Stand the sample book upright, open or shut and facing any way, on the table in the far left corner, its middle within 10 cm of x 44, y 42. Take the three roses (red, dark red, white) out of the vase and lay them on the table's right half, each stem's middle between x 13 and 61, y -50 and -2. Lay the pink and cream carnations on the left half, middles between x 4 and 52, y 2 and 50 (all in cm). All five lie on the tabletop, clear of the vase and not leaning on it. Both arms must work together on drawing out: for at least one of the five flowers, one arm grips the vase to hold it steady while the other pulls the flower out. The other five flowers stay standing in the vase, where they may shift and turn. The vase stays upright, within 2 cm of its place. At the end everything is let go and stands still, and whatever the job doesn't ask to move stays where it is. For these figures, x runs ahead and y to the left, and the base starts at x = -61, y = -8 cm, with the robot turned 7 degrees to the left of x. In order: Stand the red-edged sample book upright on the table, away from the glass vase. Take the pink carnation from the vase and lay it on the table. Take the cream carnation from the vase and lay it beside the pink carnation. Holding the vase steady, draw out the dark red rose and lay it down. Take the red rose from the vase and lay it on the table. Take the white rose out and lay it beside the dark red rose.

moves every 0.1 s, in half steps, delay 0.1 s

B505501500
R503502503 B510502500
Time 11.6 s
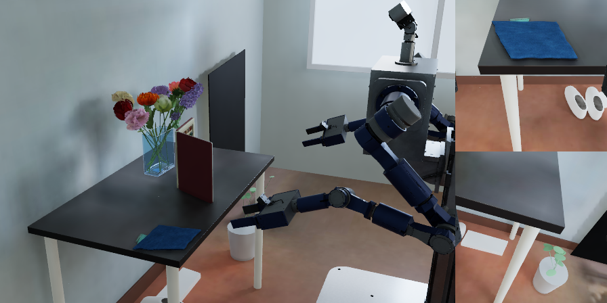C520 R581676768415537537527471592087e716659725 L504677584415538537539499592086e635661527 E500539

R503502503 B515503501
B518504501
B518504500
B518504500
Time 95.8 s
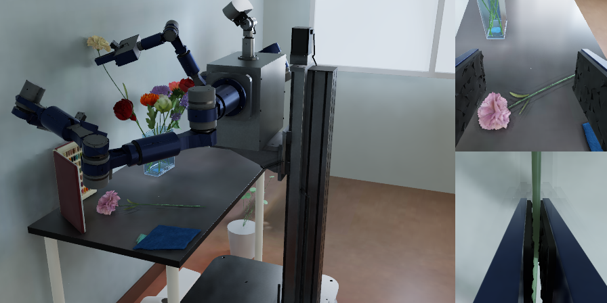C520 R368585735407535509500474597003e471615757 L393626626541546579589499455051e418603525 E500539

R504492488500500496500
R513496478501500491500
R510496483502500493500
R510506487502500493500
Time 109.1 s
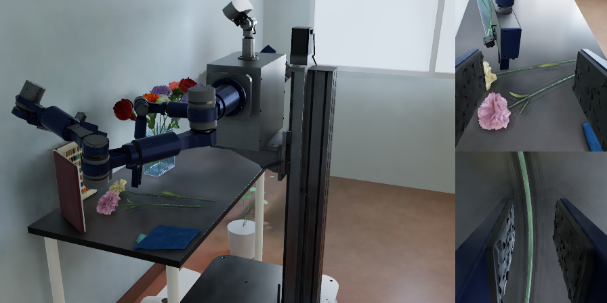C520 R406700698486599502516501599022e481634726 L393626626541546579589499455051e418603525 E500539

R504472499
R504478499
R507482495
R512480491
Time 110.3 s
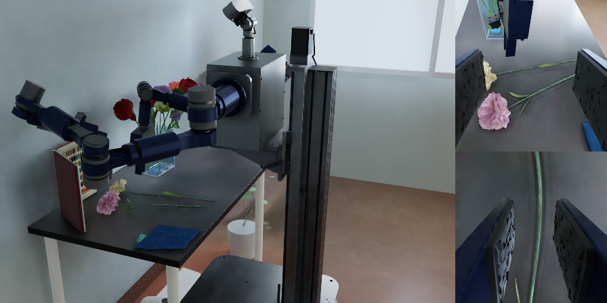C520 R412685694487599501517501598022e481633724 L393626626541546579589499455051e418603525 E500539

R512480487
R512480487
R513478489
R511478489499500498500
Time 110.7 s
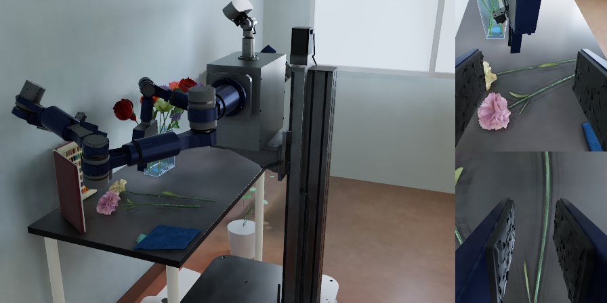C520 R415681691487599501517502599022e481632722 L393626626541546579589499455051e418603525 E500539

R507484491
R509484490
R512482487
R512480487
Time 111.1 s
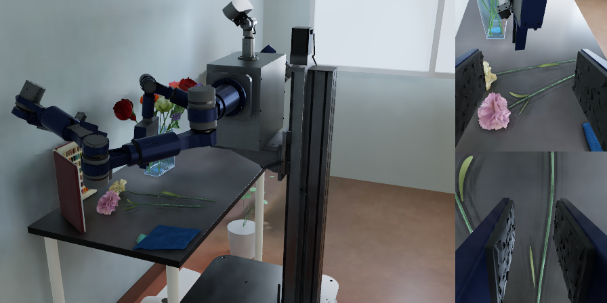C520 R417677689488599500517502598022e481631721 L393626626541546579589499455051e418603525 E500539

R512480487
R512480487
R512480487
R513480484
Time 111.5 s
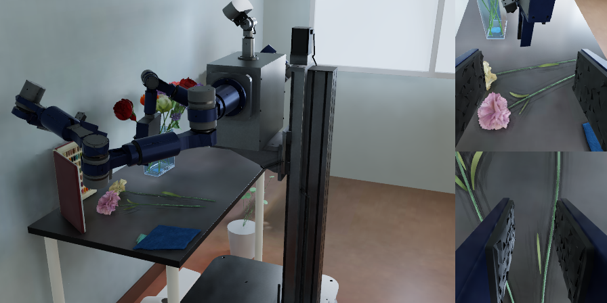C520 R420672686488599500517502599022e481630719 L393626626541546579589499455051e418603525 E500539

R507486491
R507488491501498502500
R512484487
R514482486
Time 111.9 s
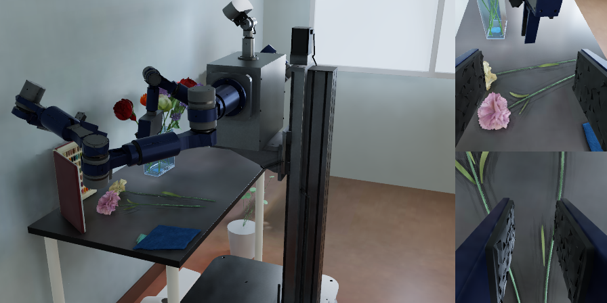C520 R422669684487599501516502599022e481629717 L393626626541546579589499455051e418603525 E500539

R514482486503500501500
R510486487
R504494494
hold
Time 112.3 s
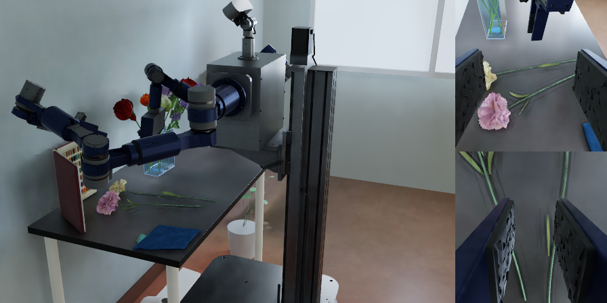C520 R424667681487599502516501599022e482628716 L393626626541546579589499455051e418603525 E500539

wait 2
B502496497
B503491493
B504486491
B505483489
B505482489
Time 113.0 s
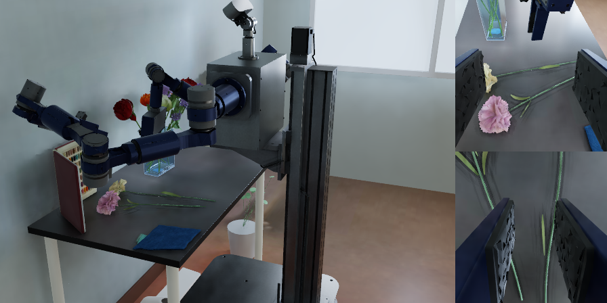C520 R425667685487599502517501598022e483628718 L393626630541546579589499454051e417603529 E500539

B505482488
B505482488
B505482488
B505482488
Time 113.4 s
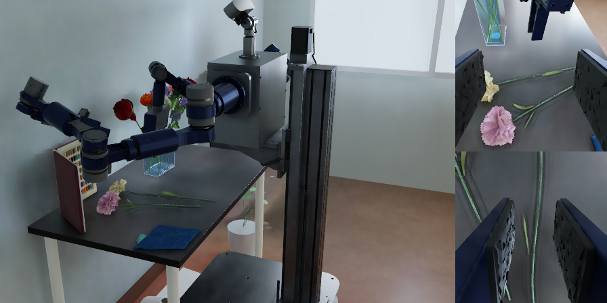C520 R427667693487599502520501598022e485628724 L393626639543546578588499452051e415603536 E500539

B505482488
B505482488
B505482488
B505482488
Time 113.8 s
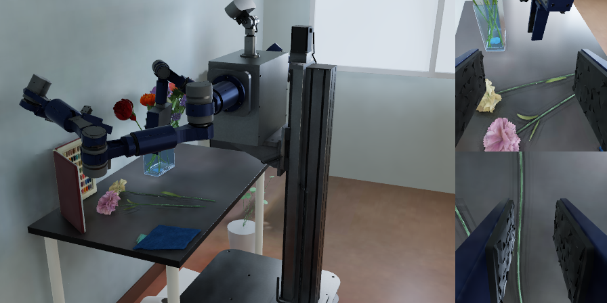C520 R428667700487599502522501598022e488628730 L393626647545546577586499450051e412603544 E500539

B505482488
B505482488
B505482488
B505482488
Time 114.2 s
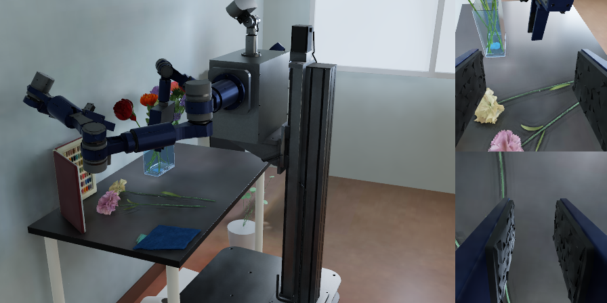C520 R430667707487599503525501597022e490628736 L394626655547546575585499447051e411603552 E500539

B505482488
B505482488
B505482488
B505482488
